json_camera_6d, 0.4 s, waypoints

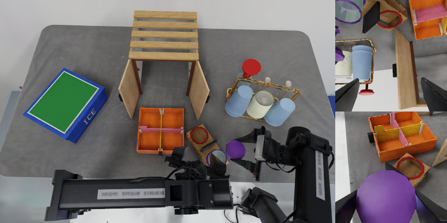R 230 131 709, -77 3 64, 30 -86 40, 66. L 94 121 631, 22 -37 90, -95 -30 11, 74. Camera 855, 1 -40 -92
{"right": {"position": [0.230, 0.131, 0.709], "rotation": [-0.561, -0.502, -0.658, 0.302, -0.864, 0.402], "gripper": 0.066}, "left": {"position": [0.094, 0.121, 0.631], "rotation": [-0.231, 0.879, 0.418, -0.948, -0.301, 0.108], "gripper": 0.074}}

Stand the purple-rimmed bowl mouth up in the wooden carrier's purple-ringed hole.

{"right": {"position": [0.195, 0.146, 0.719], "rotation": [-0.648, -0.502, -0.573, 0.296, -0.859, 0.418], "gripper": 0.040}, "left": {"position": [0.094, 0.121, 0.632], "rotation": [-0.238, 0.877, 0.417, -0.947, -0.306, 0.103], "gripper": 0.074}}
